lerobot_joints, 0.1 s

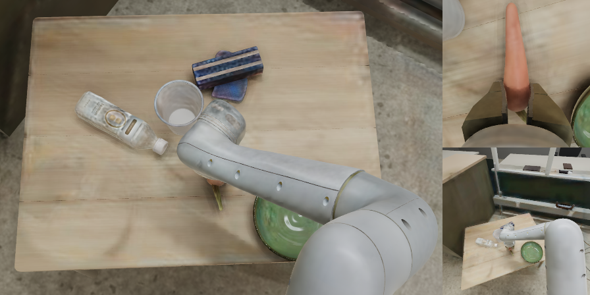R joints 2 49 54 93 -45 64 -112, 521 41 31, 0 -1 -100, 1 -100 1, 39. Camera 229 -39 1231, 28 7 -96, 24 -97 0
{"j1.pos": 1.7, "j2.pos": 49.0, "j3.pos": 53.7, "j4.pos": 92.7, "j5.pos": -45.3, "j6.pos": 63.5, "j7.pos": -111.9, "grip.pos": 25}

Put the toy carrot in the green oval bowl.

{"j1.pos": 0.7, "j2.pos": 45.2, "j3.pos": 55.0, "j4.pos": 92.4, "j5.pos": -42.1, "j6.pos": 66.0, "j7.pos": -113.6, "grip.pos": 0}
